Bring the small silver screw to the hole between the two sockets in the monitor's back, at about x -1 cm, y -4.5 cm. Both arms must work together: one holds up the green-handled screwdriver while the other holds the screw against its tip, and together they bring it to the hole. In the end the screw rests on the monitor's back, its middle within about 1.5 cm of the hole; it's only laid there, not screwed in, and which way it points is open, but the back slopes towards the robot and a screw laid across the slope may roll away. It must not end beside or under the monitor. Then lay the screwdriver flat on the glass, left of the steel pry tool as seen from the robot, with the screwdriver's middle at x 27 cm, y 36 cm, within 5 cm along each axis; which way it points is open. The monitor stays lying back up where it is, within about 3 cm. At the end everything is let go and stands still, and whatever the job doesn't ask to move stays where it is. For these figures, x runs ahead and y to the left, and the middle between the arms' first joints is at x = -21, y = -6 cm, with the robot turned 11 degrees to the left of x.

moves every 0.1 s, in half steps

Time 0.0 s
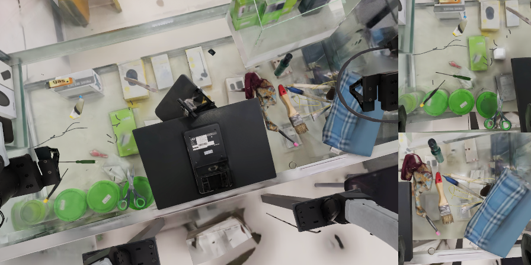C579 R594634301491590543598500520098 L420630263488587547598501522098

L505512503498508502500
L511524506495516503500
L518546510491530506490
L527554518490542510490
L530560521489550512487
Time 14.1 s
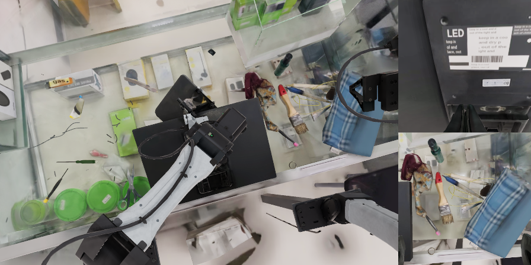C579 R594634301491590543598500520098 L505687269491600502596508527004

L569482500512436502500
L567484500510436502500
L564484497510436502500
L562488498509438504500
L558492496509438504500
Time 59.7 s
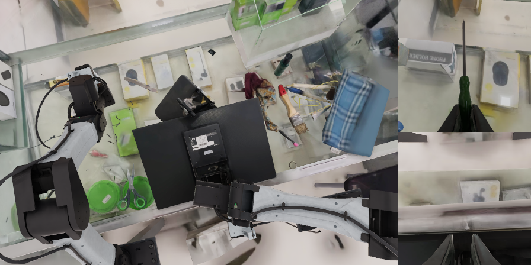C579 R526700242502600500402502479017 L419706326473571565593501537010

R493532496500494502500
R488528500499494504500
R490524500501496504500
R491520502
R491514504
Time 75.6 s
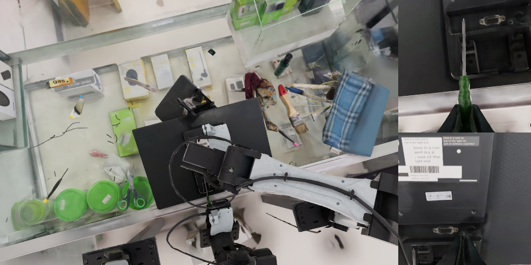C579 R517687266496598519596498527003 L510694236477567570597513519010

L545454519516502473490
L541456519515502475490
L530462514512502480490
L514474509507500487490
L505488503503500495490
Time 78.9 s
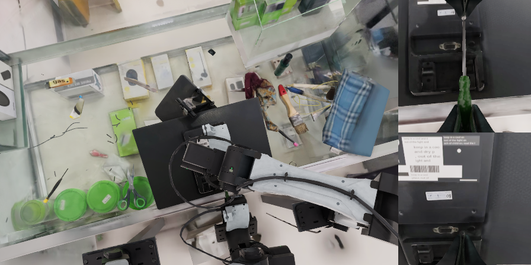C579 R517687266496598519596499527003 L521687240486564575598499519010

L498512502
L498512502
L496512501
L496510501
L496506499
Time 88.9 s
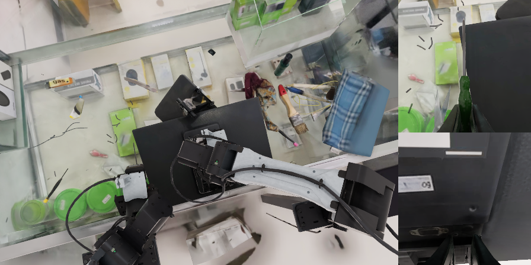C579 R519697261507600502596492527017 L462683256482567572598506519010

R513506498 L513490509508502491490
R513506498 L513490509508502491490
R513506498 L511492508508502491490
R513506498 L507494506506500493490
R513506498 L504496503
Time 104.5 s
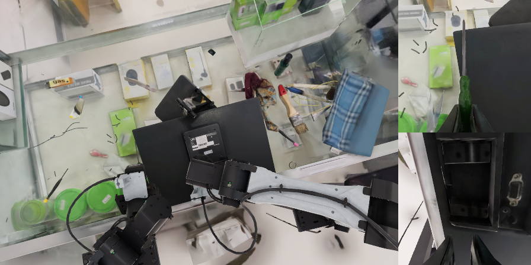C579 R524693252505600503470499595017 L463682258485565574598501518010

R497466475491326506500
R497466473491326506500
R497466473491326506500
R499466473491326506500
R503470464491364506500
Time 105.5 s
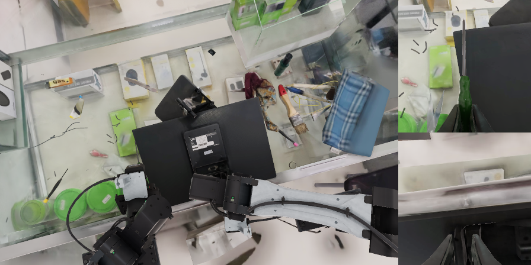C579 R525696246504600503401505486017 L463682258485565574598501518010

R504490462493474507500
R498490469492484509500
R497490473493490507500
R502492472493492507500
R502492472493494505500
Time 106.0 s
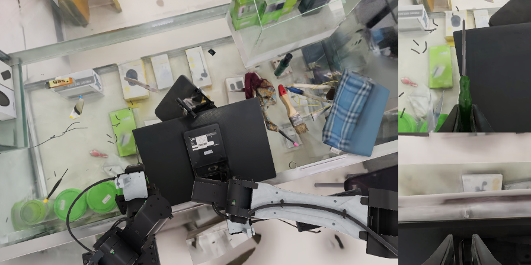C579 R525699245502600503402503479017 L463682258485565574598501518010

R502496472493494505500
R501496474493494505500
R501494474491494502500
R501488474491494502500
R501484474491494502500
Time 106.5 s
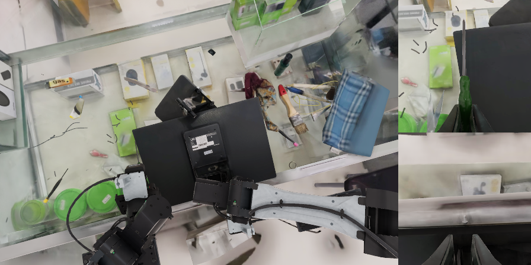C579 R525701245501600504402501479017 L463682258485565574598501518010

R503484474492494500500
R506484473492494500500
R506484473492496498500
R507484475492496498500
R506486481492498500500
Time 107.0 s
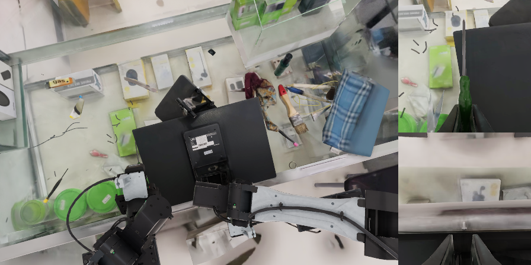C579 R525701243502600502403502477017 L463682258485565574598501518010

R502486488
R499486494
R498492498
R498496500
hold
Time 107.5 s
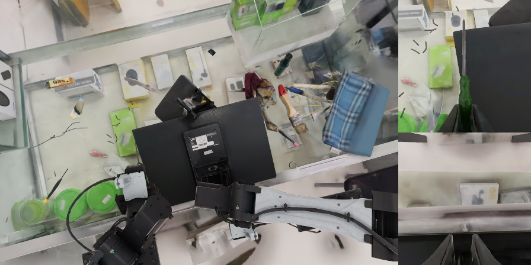C579 R525699241501600500403501477017 L463682258485565574598501518010

R496500501
R495500503
R496500501
R496500501
R496500501
R496500501
R498500502
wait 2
R498518502
R498530502502498500500
R500536502
R505542503
R509544504501496494500
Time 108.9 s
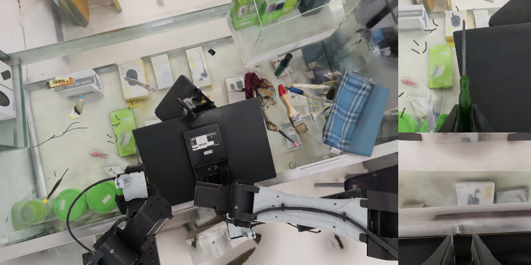C579 R524701242498600500403498477017 L463682258485565574598501518010

R509536504501496494500
R509532506501496494500
R511528508
R512528511501498494500
R514530511501498494500
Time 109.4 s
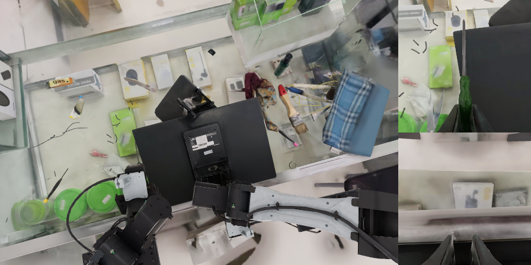C579 R523704242498600500403498475017 L463682258485565574598501518010

R514530511499498494500
R514530513500500492500
R514530513499500494500
R514528511501500494500
R513524509
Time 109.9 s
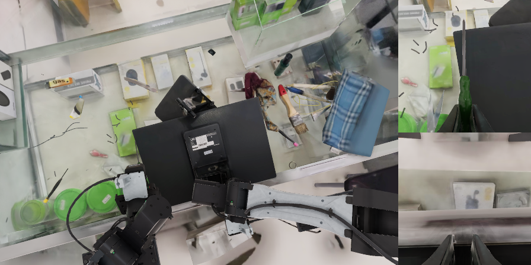C579 R523705243498600500403498474017 L463682258485565574598501518010

R513524509
R513522509
R513522509
R513522509
R513522509
R512520511
R513516509
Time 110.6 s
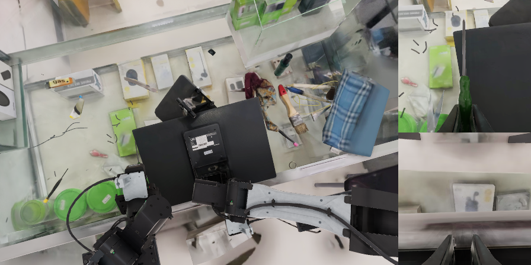C579 R523706242498600499404498474017 L463682258485565574598501518010

R514516509501500494500
R514516509502502492500
R514516509502502492500
R514516509504502493500
R514516509503502495500
R513516509503502495500
R514516509504502493500
R514516509504502493500
R513510507504502493500
R511504506504502493500
R507498504503502495500
R503492505503502495500
R504486503503502495500
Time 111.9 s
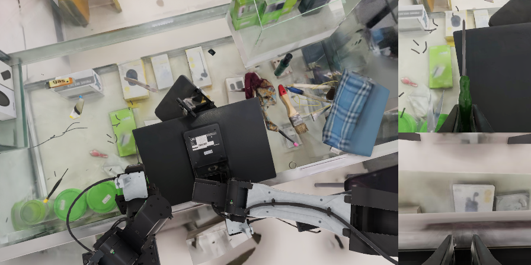C579 R523706242499600498404498474017 L463682258485565574598501518010

R502480502503502495500
R500480502
R500482500
R504486499
R508490500
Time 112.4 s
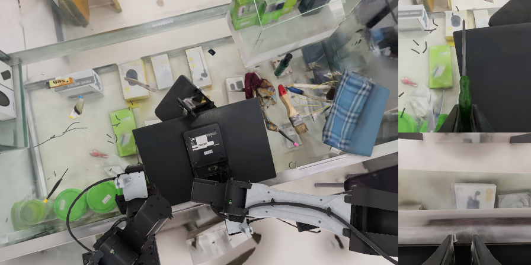C579 R523705243500600499404499474017 L463682258485565574598501518010

R513490498
R515492499
R515492499
R513490498
R506486499
R504486499
R504486499
R504486499
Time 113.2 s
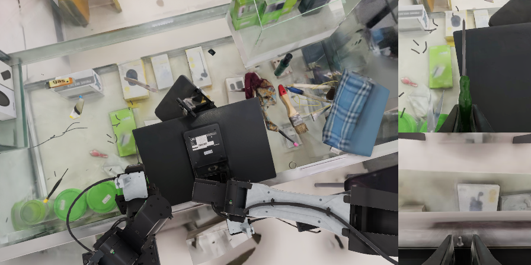C579 R524706243501600499404501474017 L463682258485565574598501518010

R505486497
R505488497
R504494499
R504498499
hold
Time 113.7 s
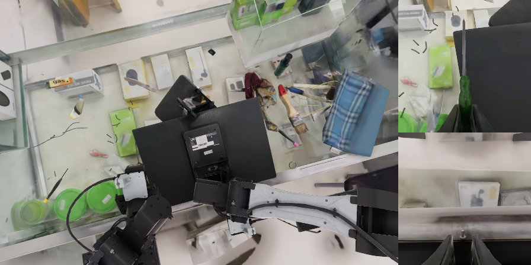C579 R525704243501600500403501475017 L463682258485565574598501518010

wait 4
R498504500
R498506500
R498508500
R498512500
R498514500
R498516502
R496516501
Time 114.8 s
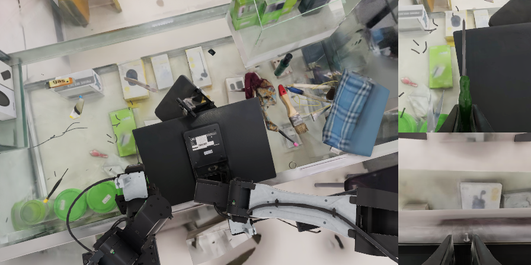C579 R525705243501600500403501475017 L463682258485565574598501518010

R496516501
R494518501
R496520501
R496520499
R498522500
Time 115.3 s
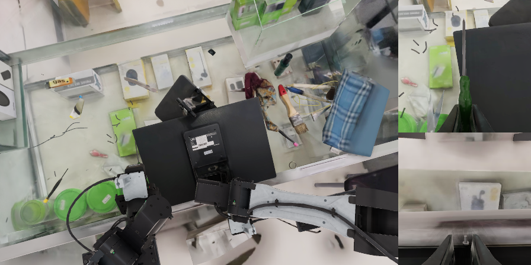C579 R525706243500600500403500475017 L463682258485565574598501518010

R498520500
R498518502
R498516500
R498516500
R496516499
R498516500
R498514502
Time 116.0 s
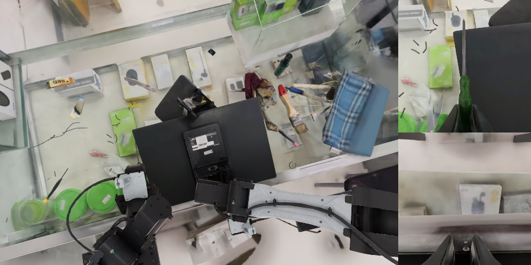C579 R525707243501600499403501475017 L463682258485565574598501518010

R496510501
R498508502
R498508502
R498508502
R498508502
R498506500
R498508500
R498508502
R498508502
R498508502
R498508502
R498504502
R496500501
R496500501500498500488
R494500501500498500488
R498500502500498500495
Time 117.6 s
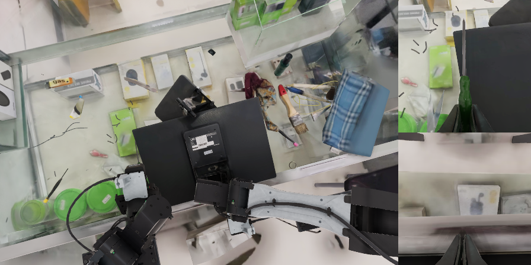C579 R525707243500600499403500475004 L463682258485565574598501518010

hold
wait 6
R500496498
R501492496
R501484494
R501476494
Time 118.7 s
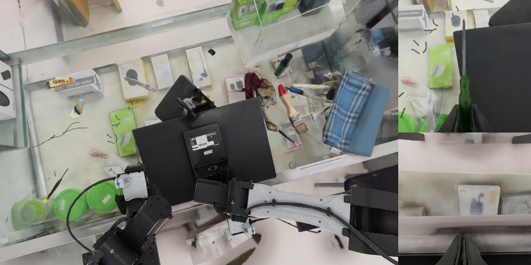C579 R525707243501600499403500474004 L463682258485565574598501518010

R503464496
R501452494
R499440496
R499428496
R499418496
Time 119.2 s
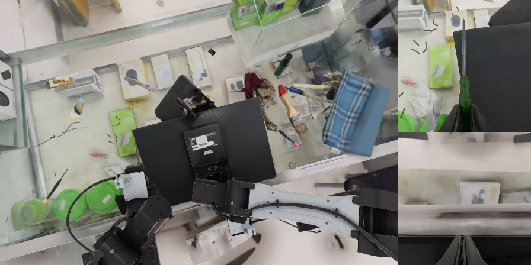C579 R524701243502600500403502474004 L463682258485565574598501518010

R502414498
R507434497
R511456496
R513472495
R511478496
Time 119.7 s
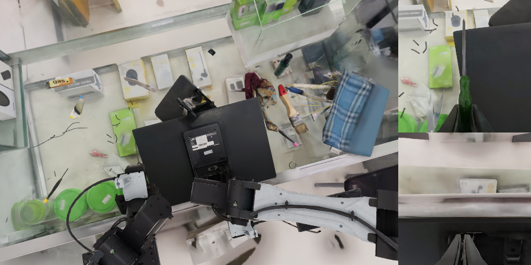C579 R524694243502600500403502474004 L463682258485565574598501518010

R507478497
R503478496
R500480498
R500486498
R498494498
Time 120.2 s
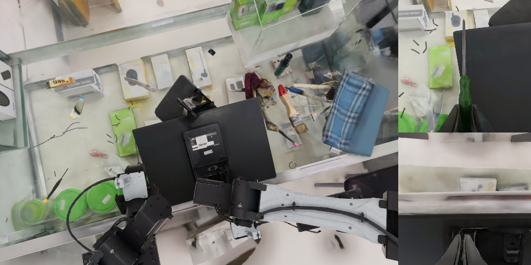C579 R525692243501600500403501474004 L463682258485565574598501518010

hold
hold
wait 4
R496500507500510500500 L502500498502506502490
R492498517500518500500 L504500499501512504490
R488498530500532500500 L507502497500522508490
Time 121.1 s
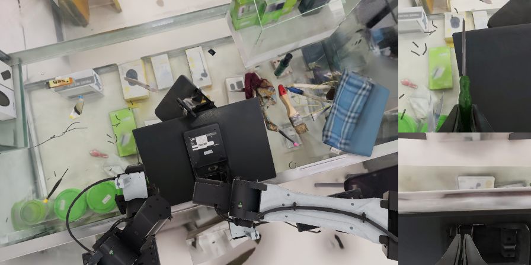C579 R524690244499600500402499478004 L463681258487564575599502516010

R488500540498540498500 L509506496500530512490
R490506547499548496500 L511510494499538516490
R492512547497550493500 L515510495499544516490
R493512545497552493500 L517508495498546518490
R490510547497552493500 L521508496500548518490
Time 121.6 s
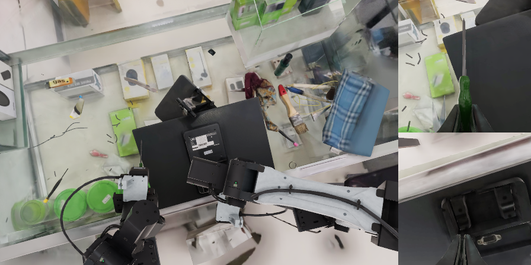C579 R520688253498600501400498507004 L463681257496563578599510497010

R490510547497552493500 L525508497500550518490
R491512545497552493500 L524510495500552518490
R494514538497546493500 L526508495499552516490
R497514532497540493500 L528508493501552516490
R500514518495566493500 L530506494501554516490
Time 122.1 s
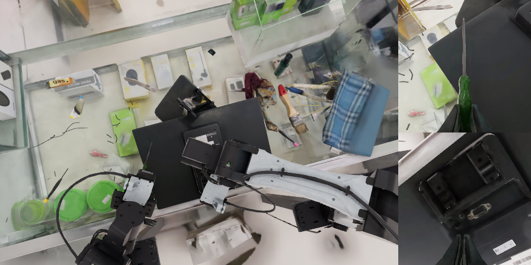C579 R517687261498600501407497535004 L465681257509563577594520473010

R504516511495596493500 L530510492501554516490
R505518503495622493500 L530506494501554515490
R506518501495634495500 L532506492501554515490
R504518503497642495500 L532506492503554515490
R502518502497646495500 L533504490503556515490
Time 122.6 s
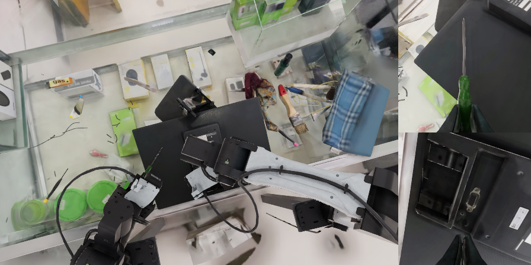C579 R518687261499600501452499588004 L466682256521565573581530450010

R502516502497646495500 L533504490503556515490
R501518504496648497500 L533502490502556513490
R499516504496648497500 L535500491502556513490
R499516504498648498500 L535496491503556513490
R499516504498648498500 L536488493506556511490
